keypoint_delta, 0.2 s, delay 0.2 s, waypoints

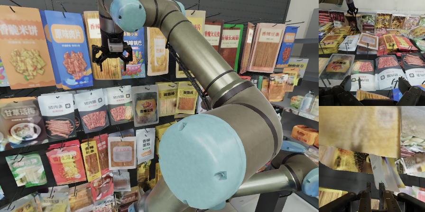R -26 1078 826, -49 39 78, -82 10 -57, 17. L -191 89 664, -20 86 47, -92 0 -39, 88. Camera 1317, 0 35 94, 100 0 0

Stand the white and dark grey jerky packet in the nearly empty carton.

R540416474486500496474492480 L500500500497501498505501502
